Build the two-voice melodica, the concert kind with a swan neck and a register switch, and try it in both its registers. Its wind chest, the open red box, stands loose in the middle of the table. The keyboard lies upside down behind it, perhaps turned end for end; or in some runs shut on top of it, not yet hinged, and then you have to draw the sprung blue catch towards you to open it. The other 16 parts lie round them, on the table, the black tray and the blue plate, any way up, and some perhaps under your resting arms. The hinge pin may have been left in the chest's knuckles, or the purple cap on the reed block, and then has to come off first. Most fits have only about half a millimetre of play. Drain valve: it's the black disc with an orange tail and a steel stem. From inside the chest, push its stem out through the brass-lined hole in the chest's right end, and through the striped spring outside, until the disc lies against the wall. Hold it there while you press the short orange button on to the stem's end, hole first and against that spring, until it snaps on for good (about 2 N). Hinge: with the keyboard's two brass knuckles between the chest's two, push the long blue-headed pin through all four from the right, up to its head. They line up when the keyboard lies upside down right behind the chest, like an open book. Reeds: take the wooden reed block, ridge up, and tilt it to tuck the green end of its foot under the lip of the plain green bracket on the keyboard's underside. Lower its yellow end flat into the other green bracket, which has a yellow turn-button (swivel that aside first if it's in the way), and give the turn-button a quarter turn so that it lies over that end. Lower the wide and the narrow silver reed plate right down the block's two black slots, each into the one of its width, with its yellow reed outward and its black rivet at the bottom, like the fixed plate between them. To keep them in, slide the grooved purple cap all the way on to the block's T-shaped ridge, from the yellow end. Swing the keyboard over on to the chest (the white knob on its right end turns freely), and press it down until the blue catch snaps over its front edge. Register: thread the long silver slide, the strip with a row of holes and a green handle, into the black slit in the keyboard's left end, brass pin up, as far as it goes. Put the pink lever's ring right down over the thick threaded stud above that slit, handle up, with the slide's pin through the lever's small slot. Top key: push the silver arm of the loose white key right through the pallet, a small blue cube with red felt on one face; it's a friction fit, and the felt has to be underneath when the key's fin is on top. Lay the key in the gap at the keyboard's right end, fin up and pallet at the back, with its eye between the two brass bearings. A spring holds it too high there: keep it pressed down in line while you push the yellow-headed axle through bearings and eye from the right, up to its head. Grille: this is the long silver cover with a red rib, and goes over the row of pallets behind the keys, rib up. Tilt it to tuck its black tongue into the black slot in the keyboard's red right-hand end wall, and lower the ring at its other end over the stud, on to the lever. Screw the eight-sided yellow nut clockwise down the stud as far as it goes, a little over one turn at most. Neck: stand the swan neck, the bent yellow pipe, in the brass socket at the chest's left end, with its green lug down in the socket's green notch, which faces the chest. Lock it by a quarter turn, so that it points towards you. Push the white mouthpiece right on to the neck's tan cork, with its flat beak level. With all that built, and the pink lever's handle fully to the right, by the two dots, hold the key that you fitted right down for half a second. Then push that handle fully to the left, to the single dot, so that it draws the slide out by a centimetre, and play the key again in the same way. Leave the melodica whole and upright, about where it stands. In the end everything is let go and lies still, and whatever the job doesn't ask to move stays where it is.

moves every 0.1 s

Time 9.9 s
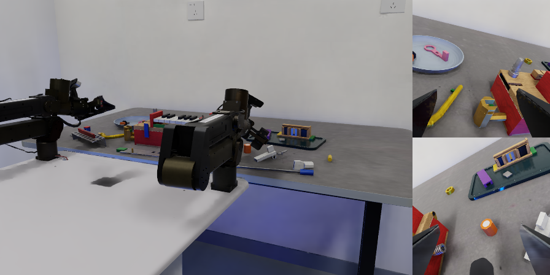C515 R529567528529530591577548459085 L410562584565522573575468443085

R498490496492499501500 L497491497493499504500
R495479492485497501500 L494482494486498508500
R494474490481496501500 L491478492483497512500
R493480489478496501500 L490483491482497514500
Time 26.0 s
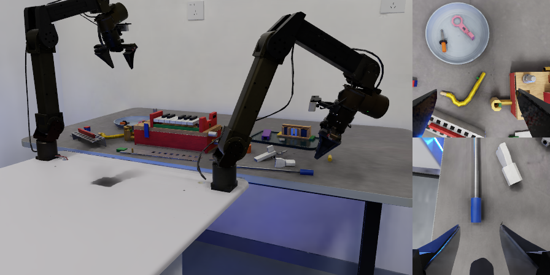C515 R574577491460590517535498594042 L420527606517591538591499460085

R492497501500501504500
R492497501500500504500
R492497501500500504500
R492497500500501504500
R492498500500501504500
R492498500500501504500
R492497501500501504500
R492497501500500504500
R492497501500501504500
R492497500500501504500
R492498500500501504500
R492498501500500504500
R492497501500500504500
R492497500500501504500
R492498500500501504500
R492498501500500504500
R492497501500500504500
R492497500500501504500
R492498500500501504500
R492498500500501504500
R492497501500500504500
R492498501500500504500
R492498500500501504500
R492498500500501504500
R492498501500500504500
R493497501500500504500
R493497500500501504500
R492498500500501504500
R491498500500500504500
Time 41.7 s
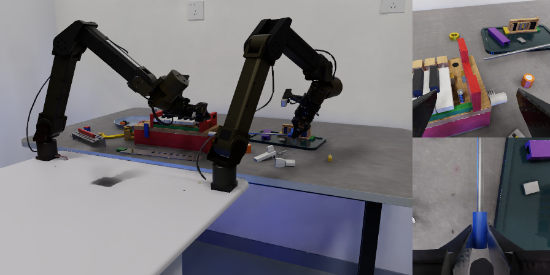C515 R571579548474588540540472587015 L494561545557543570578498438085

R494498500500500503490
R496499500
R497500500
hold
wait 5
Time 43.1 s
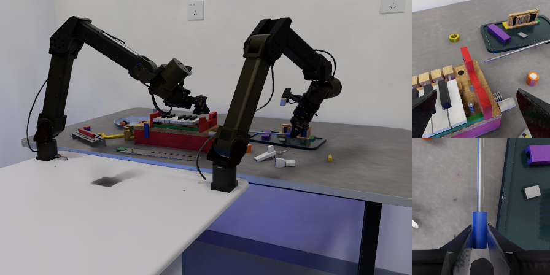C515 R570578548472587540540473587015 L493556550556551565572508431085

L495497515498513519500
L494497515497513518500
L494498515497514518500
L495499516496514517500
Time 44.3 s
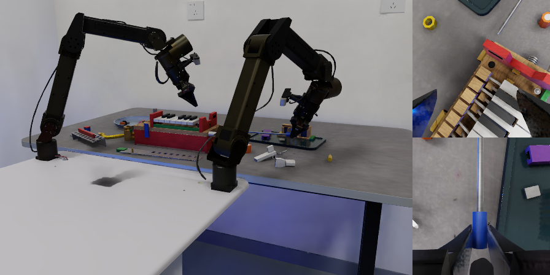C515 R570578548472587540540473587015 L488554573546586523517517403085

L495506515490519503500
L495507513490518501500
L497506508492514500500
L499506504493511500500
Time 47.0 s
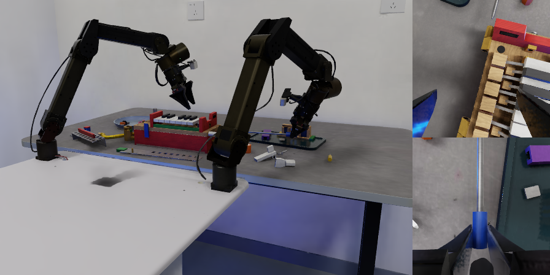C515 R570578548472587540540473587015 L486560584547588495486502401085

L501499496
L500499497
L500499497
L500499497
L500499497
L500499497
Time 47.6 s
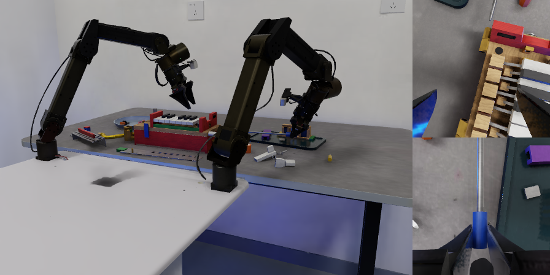C515 R570578548472587540540473587015 L486560583548588494486501401085

L500500498
hold
hold
hold
R498500501501500501490
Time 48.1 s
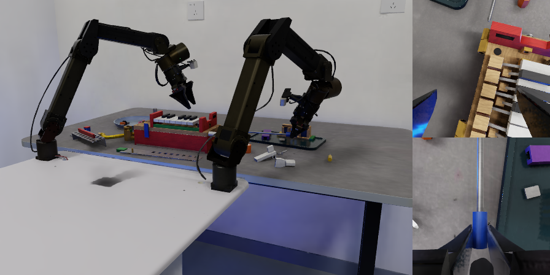C515 R570578548471587540540473587015 L486560583548587493485500401085

R495500502
R494500503501500502490
R494500504
R495501504501500501490
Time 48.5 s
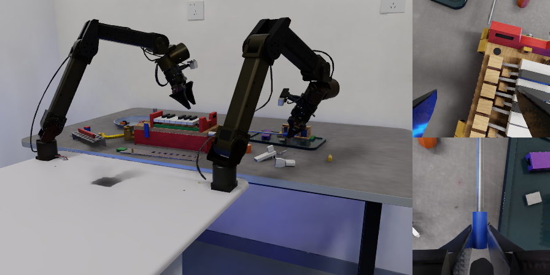C515 R567579549469586541541473587015 L486560583548587493485500401085

R494501504501500501490
R497500503
hold
hold
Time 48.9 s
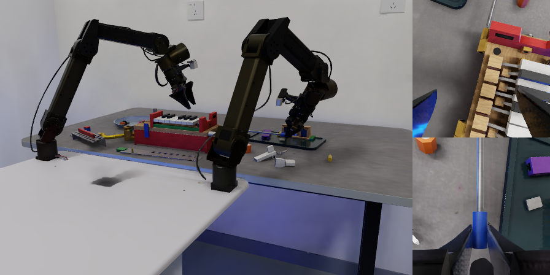C515 R566579549468586541541473587015 L486560583548587493485500401085

hold
hold
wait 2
R499499501
R497499502501499500490
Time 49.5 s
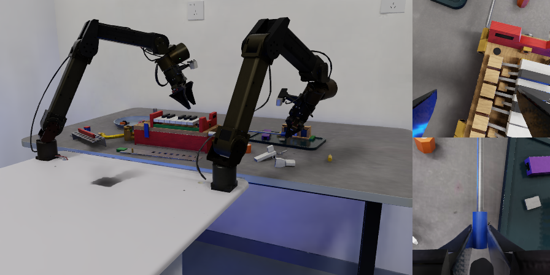C515 R566579550469585542541473587015 L486560583548587493485500401085

R496500503
R495500503
R495500502
R495500502
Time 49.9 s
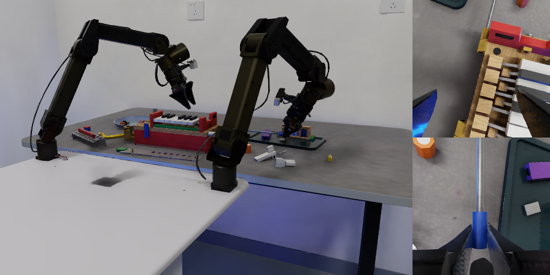C515 R564579551468585542540472587015 L486560583548587493485500401085

R495500503
R494500503
R494500503
R495500502
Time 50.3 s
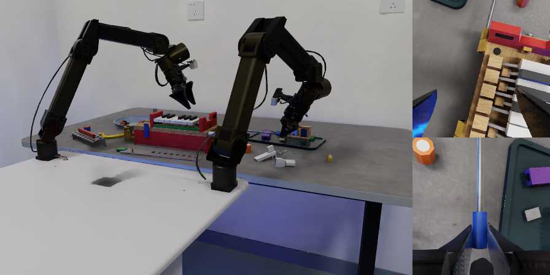C515 R562579551468585542540472587015 L486560583548587493485500401085

R498500501
hold
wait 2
R497500502
R494500503
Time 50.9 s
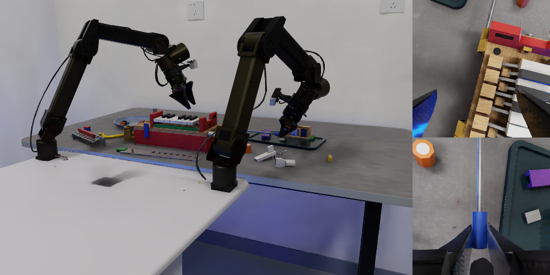C515 R561579552468585542540472587015 L486560583548587493485500401085

R492500504
R492501503
R491501504
R491500504
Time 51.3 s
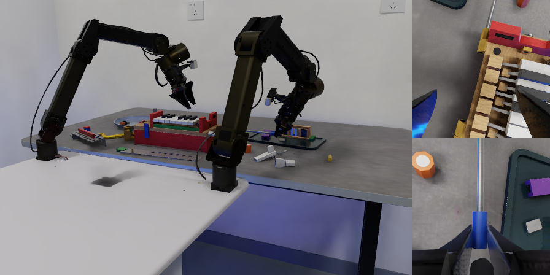C515 R557579553468585542540472587015 L486560583548587493485500401085

R484500508
R478501510
R475501512
R476501512
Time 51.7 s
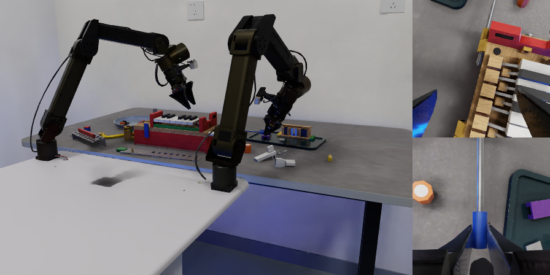C515 R548578558467585542540472587015 L486560583548587493485500401085

R476501512
R476501512
R486502507
R488502506499501499490
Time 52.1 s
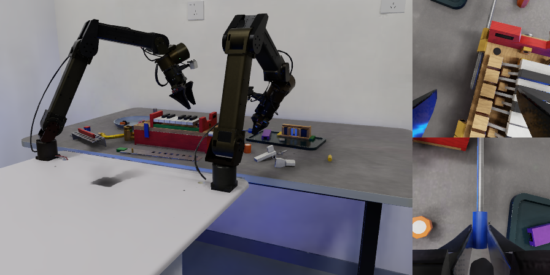C515 R539578561467585542541473587015 L486560583548587493485500401085

R487502506
R486501507
R493501504
R495501503
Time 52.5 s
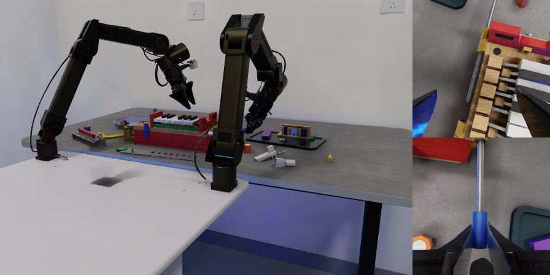C515 R535578564467585542541473587015 L486560583548587493485500401085

R495502503
R494501504
R495501503
R496501503
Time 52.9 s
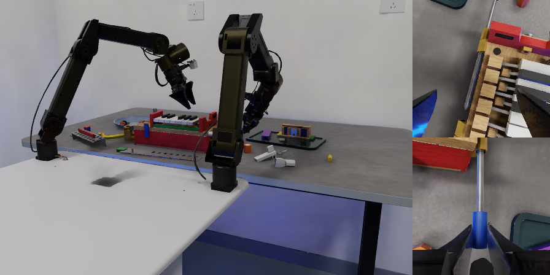C515 R532578565467585541541473587015 L486560583548587493485500401085

R495502503
R495502503
R498501502
hold
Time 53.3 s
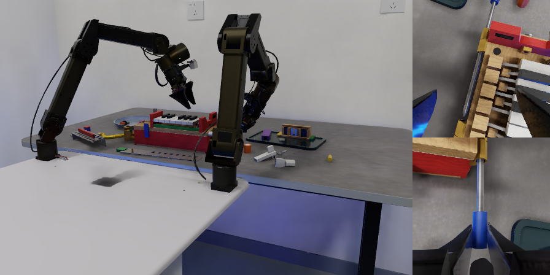C515 R530578566467585542541473587015 L486560583548587493485500401085

R503502500
R503502500
R503501500
R503501500
R503502500
R502502500
R502501500
R503502500
R503502500
R503502500
R503502500
R500502501
R498501502
R497501502
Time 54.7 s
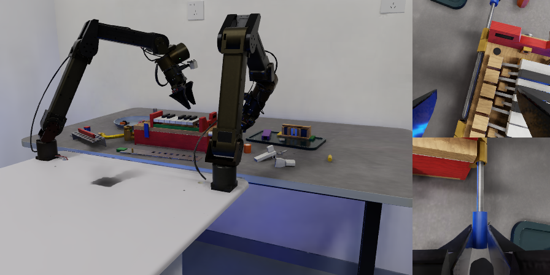C515 R529578566467585542541473587015 L486560583548587493485500401085

R497501502
R496501502
R496502502
R494502503
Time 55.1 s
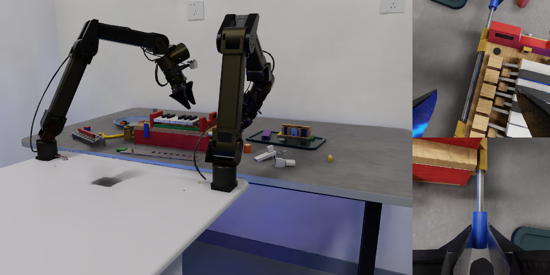C515 R526578567467585542541473587015 L486560583548587493485500401085

R493501504
R491501505
R490501505499500499490
R489501505
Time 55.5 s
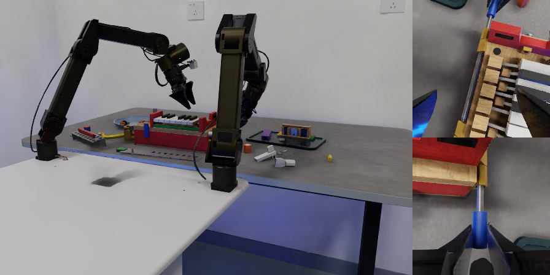C515 R522578569468585541541473587015 L486560583548587493485500401085

R490502505
R493502504
R494502503
R494502503
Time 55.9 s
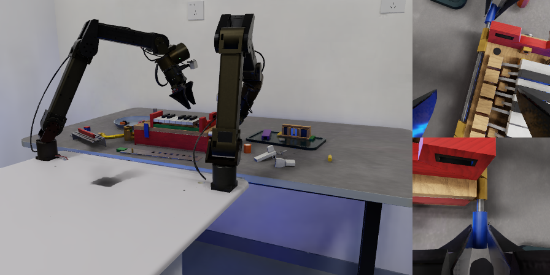C515 R519578571468585541541473587015 L486560583548587493485500401085

R495501503
R496501503
R496502503
R495502503
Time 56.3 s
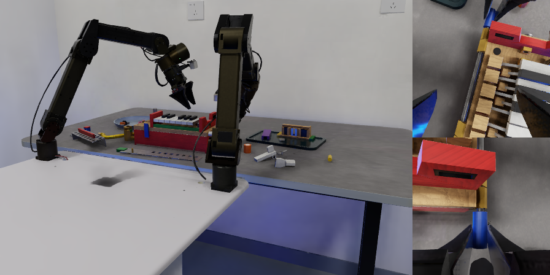C515 R517578572468585541541474587015 L486560583548587493485500401085

R495501503
R497501502
R498501501
R498501501
R498501502
R498501502
R498501501
R498501501
R498501502
R498501502
R498501501
R498501501
R498501502
R498501502
R498501501500500500518
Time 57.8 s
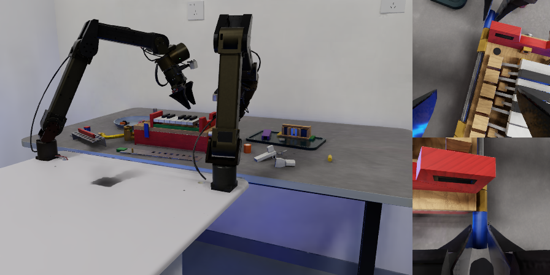C515 R517578572468586541541474587016 L486560583548587493485500401085

R498501501500500500518
R498501501500500500513
R501501501
R501501502
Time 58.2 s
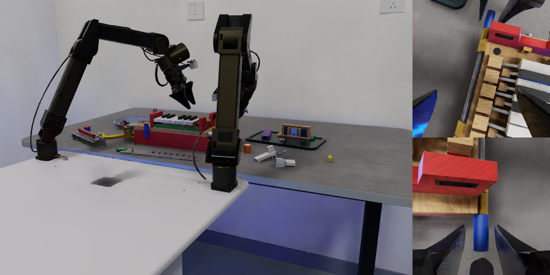C515 R516578572468586540541474587031 L486560583548587493485500401085

hold
hold
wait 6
R503490496 L488492495503502501460
R505480492 L476484491507503502460
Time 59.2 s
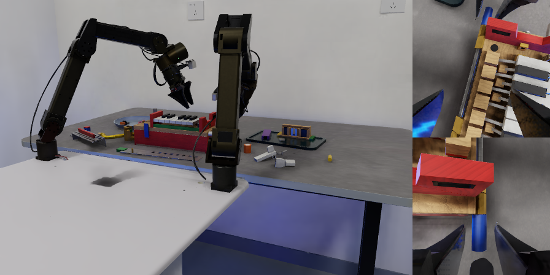C515 R517576572468586541541474587031 L483559582547588494485501401062

R505478489501499500500 L468484490510504503460
R503481487 L465491489511505503474
R501485487501498501500 L467498489510506504487
R496490479504497503500 L468499490510506503500
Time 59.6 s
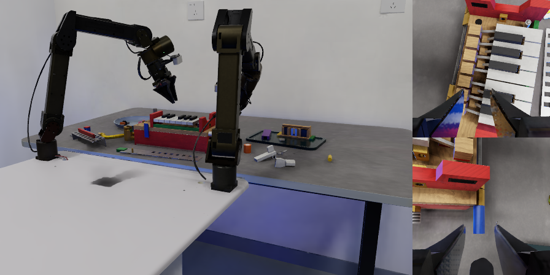C515 R518569567467584543541472587031 L469555577544590501479512403027

R491494472507496505500 L467501490511505503500
R490495471509496505500 L468501490511505503500
R489494472512495505500 L469502490511505503500
R488495471513495505500 L468503491510505503500
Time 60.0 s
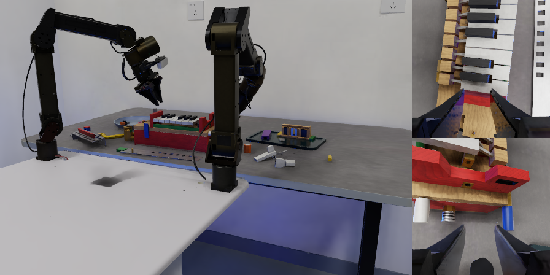C515 R514569555460577550540466585031 L456556572540591510472522407027

R488495472513495504500 L471503491510505503500
R492496483509496502500 L482502496507504502500
R494496487508497501509 L487505497506503502500
R494497486508497501509 L487508497505502502500
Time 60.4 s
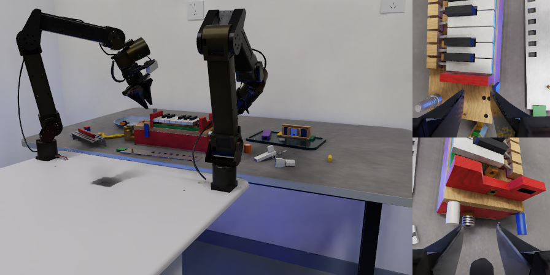C515 R511568547455569557538458582037 L448558569538591515467528410027

R494497486507497502505 L487507498505502501500
R495497489506497501500 L491505498504502500500
R496497491505498501500 L493504499504502500500
R497497492504498500500 L494504499503501501500
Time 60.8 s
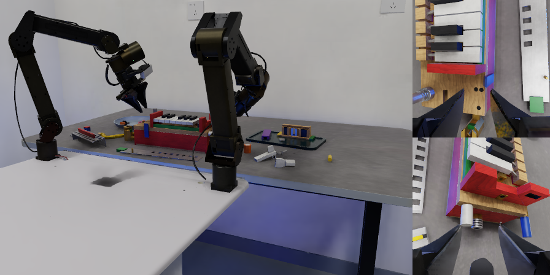C515 R510567543453565560538454580039 L444561568537591517464531412027

R497498493504498500500 L494503500503501501500
R497498493504499501500 L495503499503501500500
R497499492504499501500 L495503499503501500500
R497498494503499500500 L496502500503501500500
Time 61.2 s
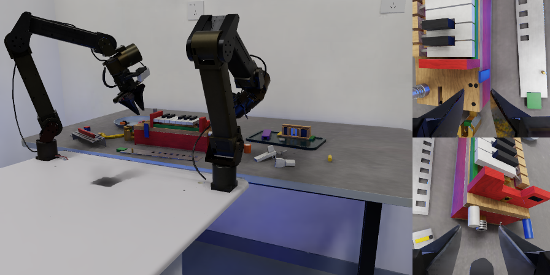C515 R509567540452562562538451579039 L441562567536591519463533413027

R498498497 L498500501
R499498499
L500499502
hold
hold
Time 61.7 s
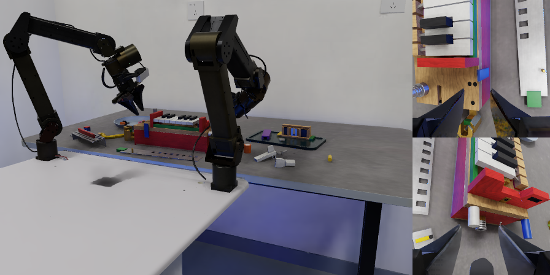C515 R509567540452561563537450578039 L441562567536591519463533413027

hold
hold
hold
hold
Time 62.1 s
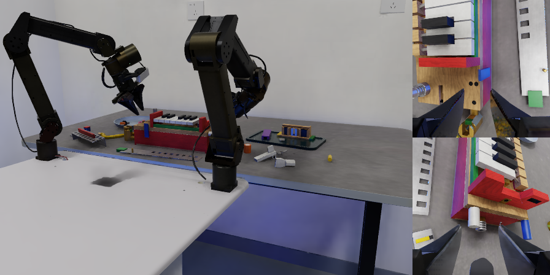C515 R508567540452561563537449578039 L441562567537591520463534414027

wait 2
R496509505 L503509501
R493516510 L506518503
R496512510 L505515503
R499509510 L506511503
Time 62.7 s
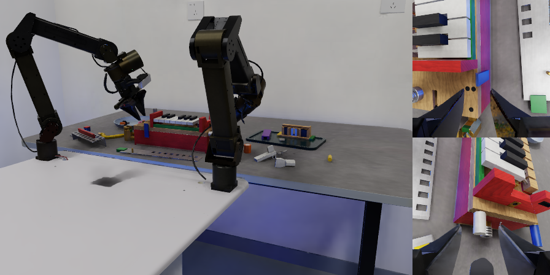C515 R506571542450561562536450579039 L443567568536591520462534414027

R498510509 L506510503
R499509508 L504510502
R500507508 L503508501
R499506507 L503508501
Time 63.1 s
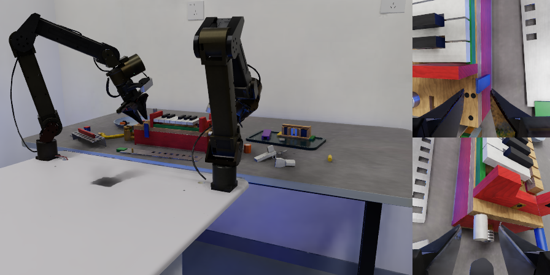C515 R504575544450561562536450579039 L444571568537591520462534414027

R499506506 L503508501
R500506506 L503507501
R500506507 L503507502
R500507506 L503507502
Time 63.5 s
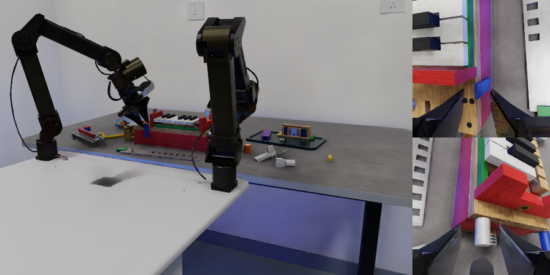C515 R503577545450561562536450579039 L445574569537591520462534414027

R501505505 L502505501
R502502504 L501503500
R502500503
R502500502
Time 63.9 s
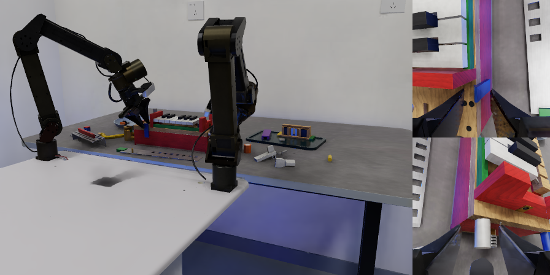C515 R503577546450561562537450579039 L445575569537591520462534414027

R502501502
R502501502
R502501502
R502501502
R502501501
R502501501
hold
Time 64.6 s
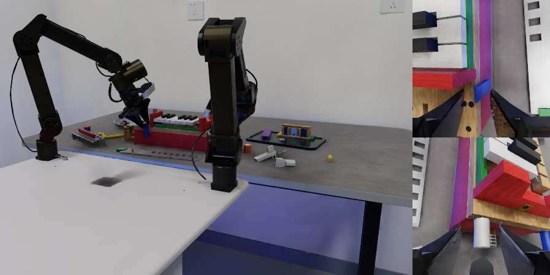C515 R503578546451561562537450578039 L445575569537591520462534414027

hold
R501500501500500500460 L500500500500500500473
R501500501500500500460 L500500500500500500473
R501499500500500500475 L500500500500500500488
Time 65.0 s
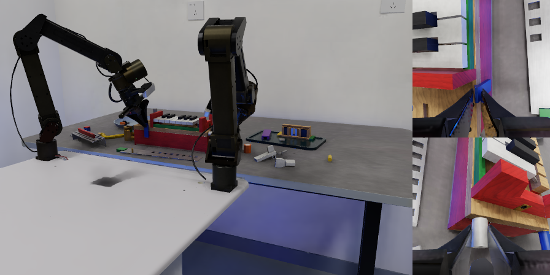C515 R503578547451561562537450578016 L445575569537591520462534414008

R500500499499500500484 L500500500500501500494
R500500499499500500484 L500500500500501500494
R500500499500500500484 L500500499500500500494
hold
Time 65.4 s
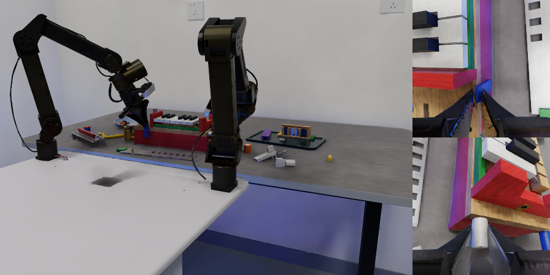C515 R503578547451561562537450578016 L445575569537591520462535414008

hold
hold
hold
L498500498
L498500497
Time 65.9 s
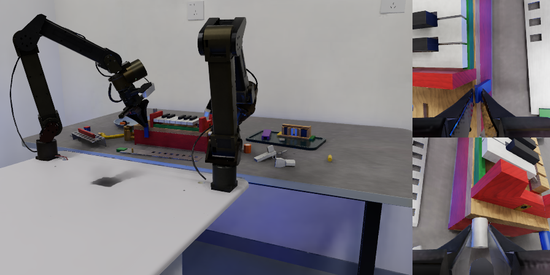C515 R503578547451561562537450578016 L445575569537591520462535414008

L497500496
L497500496
L497500497
L498500499
